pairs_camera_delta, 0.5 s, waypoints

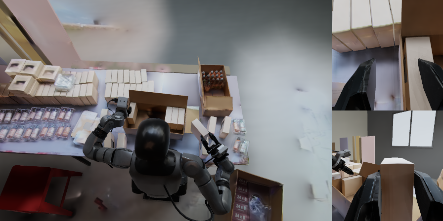R 183 115 877, -55 -84 7, 82 -52 23, 33. L -229 -20 1065, 3 -40 92, 99 15 4, 46. Camera 1058, 1 -46 -89

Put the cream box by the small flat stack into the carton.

R: position x=-137 y=-76 z=+34 rotation rx=-10.9 ry=-0.1 rz=-36.9 grip=-33 | L: position x=-127 y=+15 z=-19 rotation rx=+14.5 ry=+4.6 rz=-5.5 grip=+10
